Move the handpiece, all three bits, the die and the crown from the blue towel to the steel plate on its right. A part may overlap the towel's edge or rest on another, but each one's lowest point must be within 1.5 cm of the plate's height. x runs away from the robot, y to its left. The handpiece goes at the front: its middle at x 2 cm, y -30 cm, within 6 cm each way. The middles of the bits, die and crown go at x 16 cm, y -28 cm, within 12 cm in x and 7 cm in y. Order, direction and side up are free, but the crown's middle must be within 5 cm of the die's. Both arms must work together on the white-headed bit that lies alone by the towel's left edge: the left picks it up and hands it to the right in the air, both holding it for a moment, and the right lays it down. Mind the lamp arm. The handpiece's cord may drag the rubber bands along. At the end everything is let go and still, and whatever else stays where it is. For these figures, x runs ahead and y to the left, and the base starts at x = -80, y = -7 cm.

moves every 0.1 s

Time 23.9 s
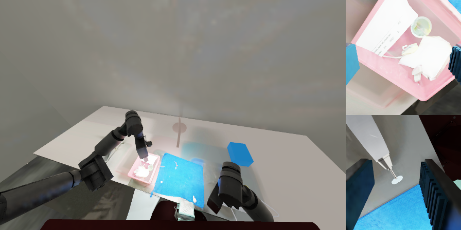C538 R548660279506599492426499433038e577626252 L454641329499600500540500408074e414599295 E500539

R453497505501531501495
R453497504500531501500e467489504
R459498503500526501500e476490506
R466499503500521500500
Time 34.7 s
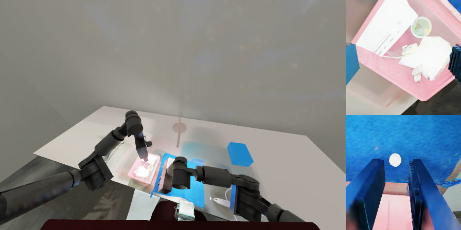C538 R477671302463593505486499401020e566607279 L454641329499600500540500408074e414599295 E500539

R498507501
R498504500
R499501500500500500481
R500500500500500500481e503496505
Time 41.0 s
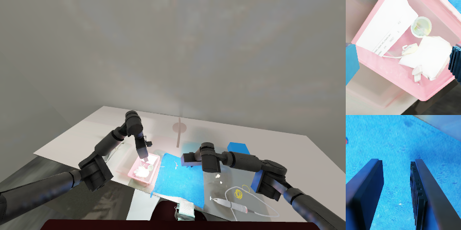C538 R521663323485597521598512515022e592600290 L454641329499600500540500408074e414599295 E500539

R451499519517475497500
R453498519517476497500
R465501515513481498500
R475503511509487498500e484505494
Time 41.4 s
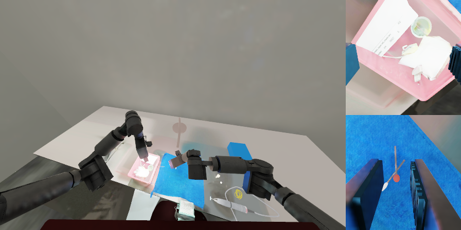C538 R504663331479591536589502546022e582600290 L454641329499600500540500408074e414599295 E500539

R486508509505494499500e488509491
R492512505
R497510504
R498506502
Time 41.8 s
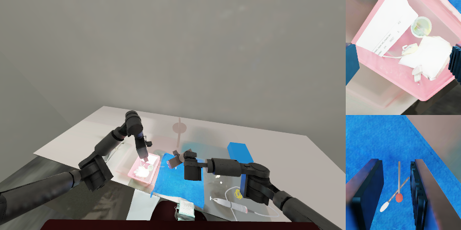C538 R501667333478590538587500549022e579602288 L454641329499600500540500408074e414599295 E500539

R499502501
hold
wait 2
R500503501500500500494
R499505502500499500494
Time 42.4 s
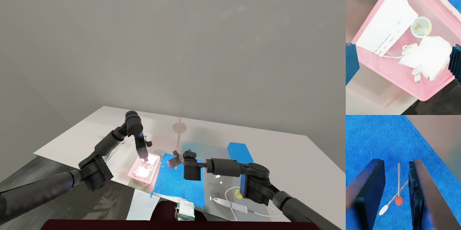C538 R500668334478590538587500549019e578602288 L454641329499600500540500408074e414599295 E500539

R498509504500499500493
R498511505500500500494
R498510504
R497508503
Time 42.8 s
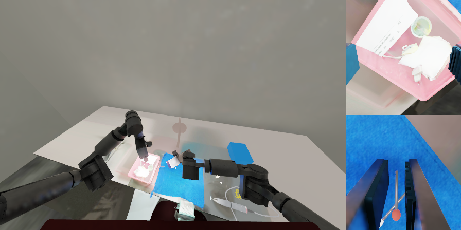C538 R500672336478590538587500549013e577603287 L454641329499600500540500408074e414599295 E500539

R498505502
R499503501
R499502500500500500488e498504496
R500501500500500500488e498504496
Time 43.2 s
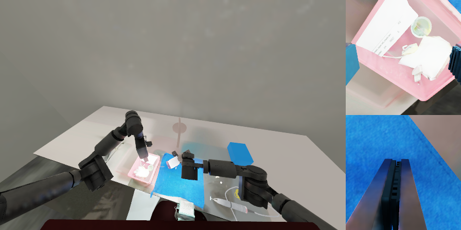C538 R499673336478590538587500550001e576603286 L454641329499600500540500408074e414599295 E500539

hold
hold
hold
R500496499
R501493498
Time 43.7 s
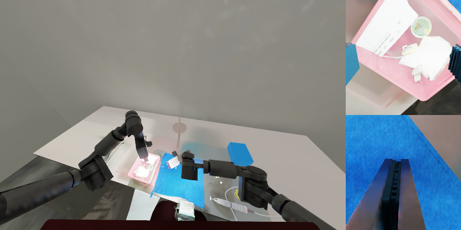C538 R499672336478590538587500550001e576604286 L454641329499600500540500408074e414599295 E500539

R505488494
R509483492
R519486493
R528491494
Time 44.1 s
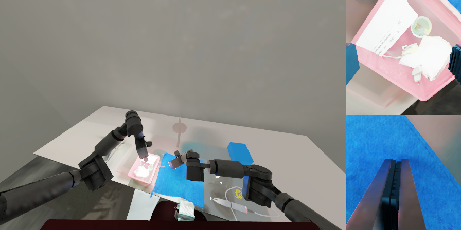C538 R505667332478590538586500550001e582604287 L454641329499600500540500408074e414599295 E500539

R528495496
R524497497e520510493
R516498497e512509492
R510500498
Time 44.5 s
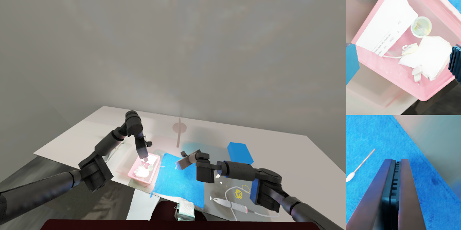C538 R513665331478590538587500550001e590607285 L454641329499600500540500408074e414599295 E500539

R504500499
hold
hold
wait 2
R504500500
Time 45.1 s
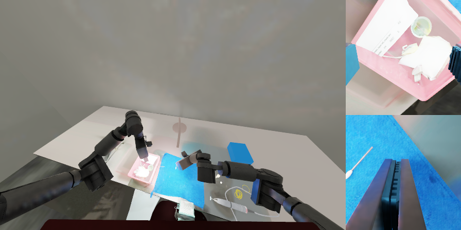C538 R514665331478590538587500550001e591607284 L454641329499600500540500408074e414599295 E500539

R508500501500501500500
R518500500500503500500
R526500500500504500500
R541501500500507500500
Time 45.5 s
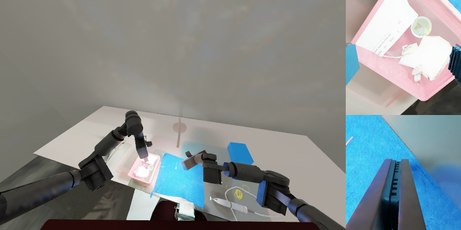C538 R523665331480590539589500546001e598608283 L454641329499600500540500408074e414599295 E500539

R552501500500509500500
R560501500499509499500
R562501500499510499500
R563501499500510500500e541506472
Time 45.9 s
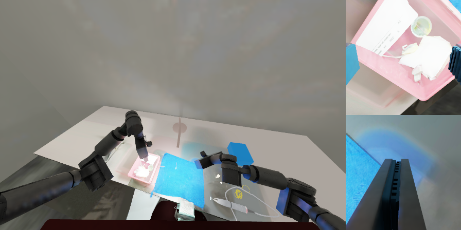C538 R544665331485590540594500535001e613610277 L454641329499600500540500408074e414599295 E500539

R563502499500510500500e540505469
R562502499500510500500
R561501499500509500500
R550502499500508500500
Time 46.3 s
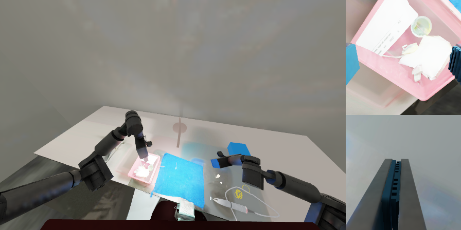C538 R572665331491590543598500519001e630609264 L454641329499600500540500408074e414599295 E500539

R540502500500507499500
R524510499500504500500
R513517499
R505517499
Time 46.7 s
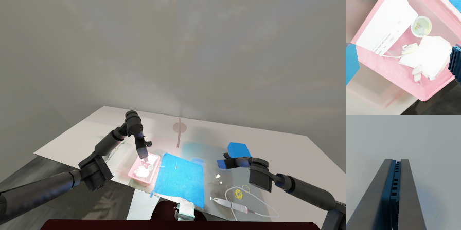C538 R580669330493590543599501515001e636608259 L454641329499600500540500408074e414599295 E500539

R501514499
R500509500e495506496
R500506500e496505497
R500502500500500500515
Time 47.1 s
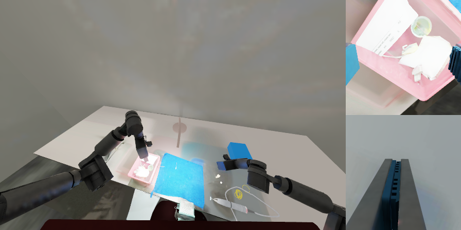C538 R581674330493590543599501515005e635610257 L454641329499600500540500408074e414599295 E500539

R500500500500500500515
R500500500500500500506
hold
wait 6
R500496500
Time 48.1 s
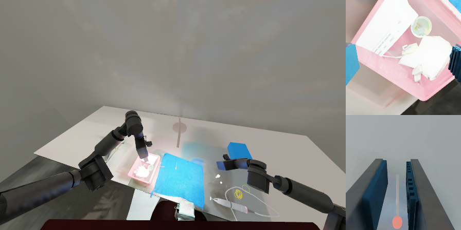C538 R581673330493590543599501515015e635610257 L454641329499600500540500408074e414599295 E500539

R500492500
R499483500
R498474500
R486479500499501500500
